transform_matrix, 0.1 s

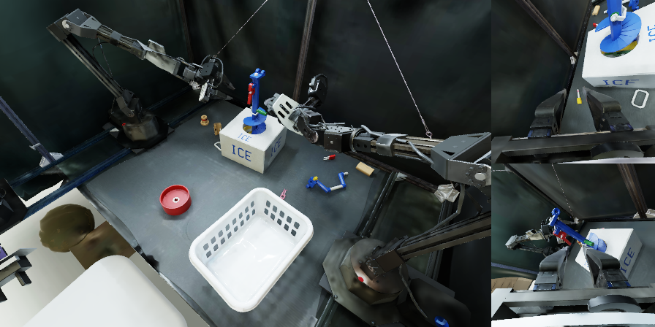R 179 -36 257, 42 89 -20, 51 -41 -76, 27. L 267 201 174, 60 -63 -50, -78 -31 -54, 34. Camera -345 -354 654, 54 42 -73, 62 -79 0
right matrix: 0.754 0.507 0.418 0.179 -0.218 -0.406 0.887 -0.036 0.620 -0.760 -0.196 0.257; gripper: 0.027
left matrix: -0.184 -0.782 0.596 0.267 -0.715 -0.309 -0.627 0.201 0.675 -0.541 -0.502 0.174; gripper: 0.034

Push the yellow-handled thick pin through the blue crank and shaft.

right matrix: 0.725 0.534 0.435 0.193 -0.138 -0.506 0.852 -0.049 0.675 -0.677 -0.293 0.238; gripper: 0.028
left matrix: -0.080 -0.840 0.536 0.289 -0.690 -0.342 -0.638 0.222 0.719 -0.421 -0.553 0.139
